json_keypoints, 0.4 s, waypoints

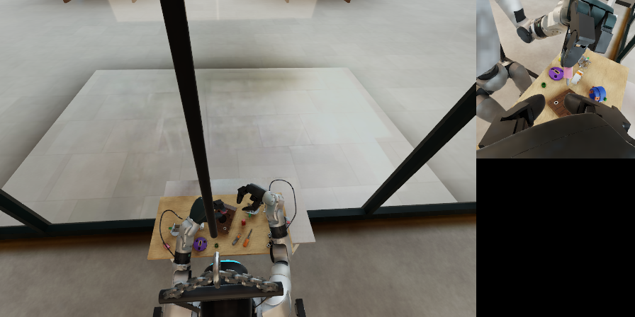R 352 -62 279, -38 76 -54, 86 51 11, 24, tips -26 63 125, -26 94 122, -58 39 53. L 334 19 265, 25 -73 -63, 39 -52 76, 13, tips 12 72 123, 11 87 122, 46 35 50. Camera -75 -17 1056, 66 -4 -75, -5 -100 1
{"right": {"points": [397.6, -152.7, 343.3, 333.5, -73.2, 276.6, 371.0, -51.0, 281.5], "thumb": [-26.2, 62.7, 124.7], "index": [-25.8, 93.8, 122.4], "middle": [-57.7, 38.8, 53.5]}, "left": {"points": [304.3, 107.7, 341.1, 340.4, 10.9, 277.8, 327.5, 28.0, 252.9], "thumb": [12.1, 72.0, 122.9], "index": [11.2, 87.0, 122.2], "middle": [46.4, 35.0, 50.3]}}

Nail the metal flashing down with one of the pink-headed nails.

{"right": {"points": [360.5, -207.1, 356.1, 317.3, -161.0, 251.9, 352.0, -137.5, 256.4], "thumb": [-26.1, 63.6, 124.5], "index": [-25.7, 93.4, 122.3]}, "left": {"points": [270.7, 222.3, 295.2, 316.4, 125.4, 240.3, 304.4, 130.4, 225.1], "thumb": [12.1, 71.9, 122.9], "index": [11.2, 87.1, 122.2]}}
